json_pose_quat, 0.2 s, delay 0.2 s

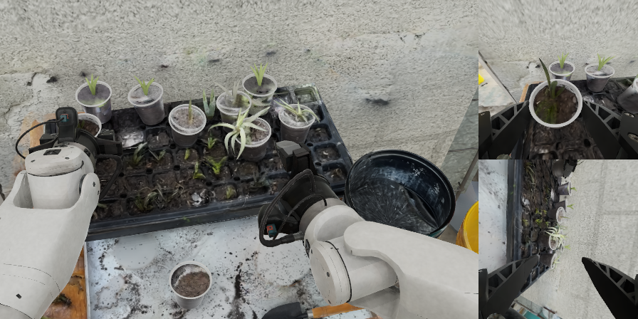R 531 -192 234, 92 15 -37, 37 6 93, 78. L 716 126 160, 85 -8 -52, -9 -100 0, 63. Camera -6 -8 951, 61 -13 -78, -18 -98 2
{"right": {"position": [0.531, -0.192, 0.234], "rotation": [0.364, 0.537, 0.632, 0.424], "gripper": 0.078}, "left": {"position": [0.716, 0.126, 0.160], "rotation": [0.023, 0.872, -0.037, 0.487], "gripper": 0.063}}

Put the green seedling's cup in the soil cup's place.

{"right": {"rotation": [0.365, 0.537, 0.632, 0.424], "gripper": 0.077}, "left": {"position": [0.744, 0.127, 0.133], "rotation": [0.020, 0.874, -0.039, 0.484], "gripper": 0.056}}
